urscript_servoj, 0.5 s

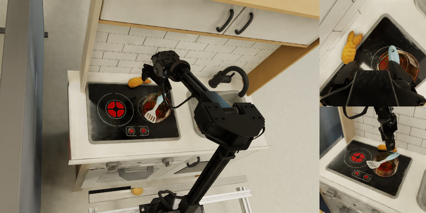R joints 1 20 13 -10 51 55, 363 -15 145, 11 -14 -98, -75 -67 1, 55. Camera -3 249 765, 40 -37 -84, -15 -93 34
servoj([0.0187, 0.3553, 0.2186, -0.1795, 0.8880, 0.9629])
rq_move(3)

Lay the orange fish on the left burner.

servoj([0.1833, 0.5566, 0.0795, -0.4003, 0.8372, 1.3940])
rq_move(0)
